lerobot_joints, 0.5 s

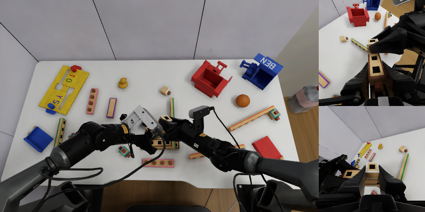R joints 56 85 -30 13 -31 31, 241 10 199, 60 72 -36, 42 -66 -62, 31. L joints -42 72 -43 -25 32 22, 204 57 199, 27 -56 -78, -75 -64 20, 32. Camera 12 8 854, 40 3 -92, 0 -100 -4
{"right_j1.pos": 56.4, "right_j2.pos": 85.2, "right_j3.pos": -29.6, "right_j4.pos": 12.5, "right_j5.pos": -30.7, "right_j6.pos": 31.1, "right_grip.pos": 31, "left_j1.pos": -42.5, "left_j2.pos": 71.7, "left_j3.pos": -43.3, "left_j4.pos": -25.5, "left_j5.pos": 31.8, "left_j6.pos": 22.0, "left_grip.pos": 32}

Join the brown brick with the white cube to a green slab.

{"right_j1.pos": 56.4, "right_j2.pos": 85.1, "right_j3.pos": -29.8, "right_j4.pos": 12.9, "right_j5.pos": -30.3, "right_j6.pos": 31.0, "right_grip.pos": 53, "left_j1.pos": -42.7, "left_j2.pos": 72.2, "left_j3.pos": -43.1, "left_j4.pos": -25.7, "left_j5.pos": 32.0, "left_j6.pos": 21.7, "left_grip.pos": 0}
